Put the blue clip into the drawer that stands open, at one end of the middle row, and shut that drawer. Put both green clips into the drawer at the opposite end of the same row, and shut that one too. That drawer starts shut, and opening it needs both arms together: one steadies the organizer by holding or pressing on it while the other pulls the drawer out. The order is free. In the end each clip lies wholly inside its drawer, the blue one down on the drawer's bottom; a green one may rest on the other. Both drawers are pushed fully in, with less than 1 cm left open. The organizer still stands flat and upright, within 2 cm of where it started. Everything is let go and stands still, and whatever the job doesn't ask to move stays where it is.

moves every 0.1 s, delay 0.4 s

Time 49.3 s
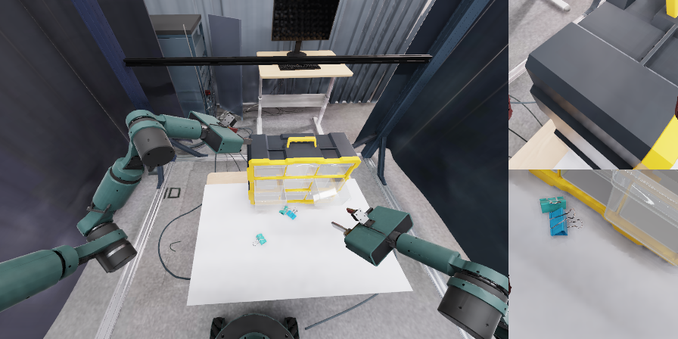C551 R569631305465568565581486558062e638623216 L489592357561557555567500426062e406604284 E500551

R518490496500503504500e507492484
R513492498500502503500e504495488
R508495499e502497493
R503497499e501498496
hold
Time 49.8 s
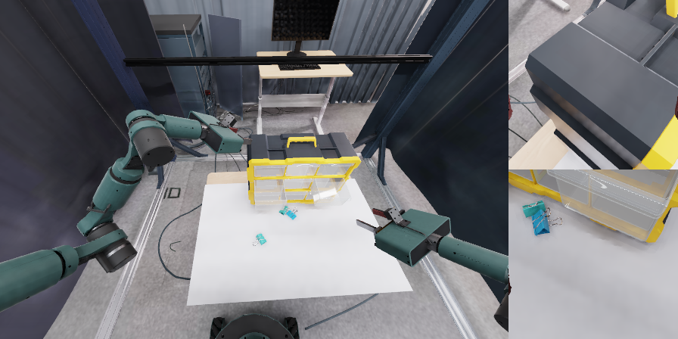C551 R584625303464565567587498549062e644619204 L489592357561557555567500426062e406604285 E500551

hold
hold
hold
L500507497e500505496
L499526489500501501500e498519485
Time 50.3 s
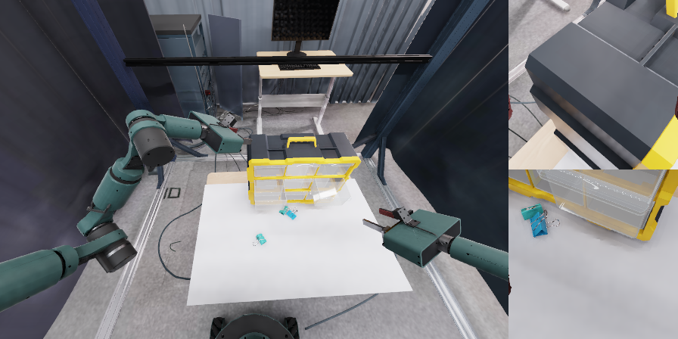C551 R586623302464564567588500547062e645618201 L489592357561557555567500426062e406605283 E500551

L498548478499502502500e496535470
L498565466498502502500e495545455
L498572454498503502500e493549443
L497570445497504501500e492547434
L496563442497503501500e492540431
L497550445497502500500e493529436
L498536455498502500500e494520447
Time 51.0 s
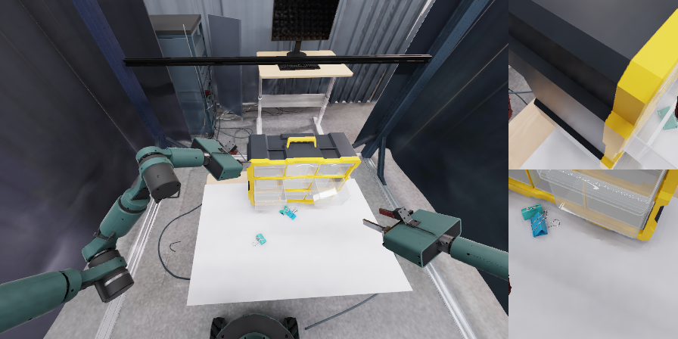C551 R586623302464564567588500547062e645618201 L488612346561559553565502424062e405619270 E500551

L498521473e497510468
L499509488e499504486
L500502497
hold
hold
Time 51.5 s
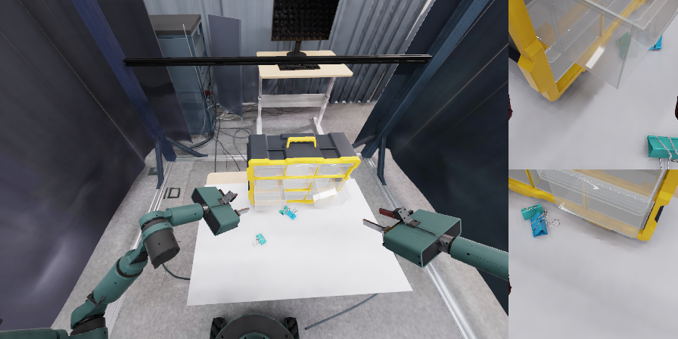C551 R586623302464564567588500547062e645618201 L487637321563561549561500421062e402635241 E500551

hold
L505510498499501500500e502501495
L516536491499503501500e509505479
L528564480499505501500e517507460
L533578467498506502500e521505451
L530572461498506502500e520502455
L520547470498504501500e513500469
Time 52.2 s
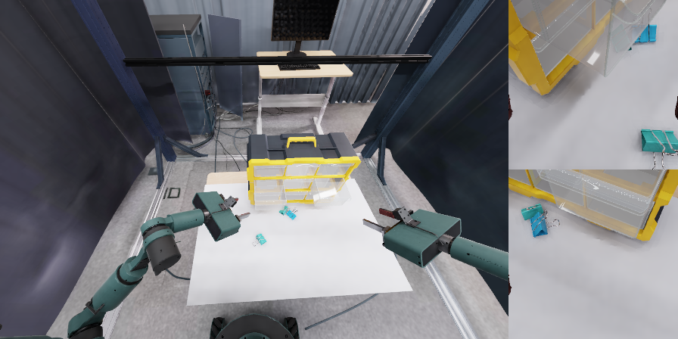C551 R586623302464564567588500547062e645618201 L488640318563561548561500420062e401636237 E500551

L507519486e505500487
L501503498
hold
hold
hold
